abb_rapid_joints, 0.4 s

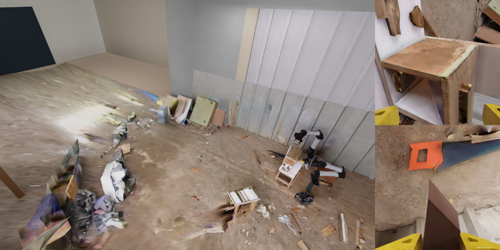R joints 14 86 82 -84 11 -54, 258 -234 188, 7 -18 -98, 92 -37 13, 25. L joints -3 25 28 -35 18 -79, 215 200 179, 79 -35 -51, 46 -21 86, 59. Camera 1019 2453 2089, 32 -75 -58, -92 -39 0
T_ROB_R: MoveAbsJ [13.8,86.4,82.3,-84.4,10.9,-54.0], vmax, fine, tool0;
T_ROB_R: g_MoveTo 24.6;
T_ROB_L: MoveAbsJ [-3.3,25.1,28.0,-35.0,17.8,-78.9], vmax, fine, tool0;
T_ROB_L: g_MoveTo 59.0;

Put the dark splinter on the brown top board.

T_ROB_R: MoveAbsJ [24.6,88.4,88.9,-84.0,8.7,-42.8], vmax, fine, tool0;
T_ROB_R: g_MoveTo 0.0;
T_ROB_L: g_MoveTo 60.4;
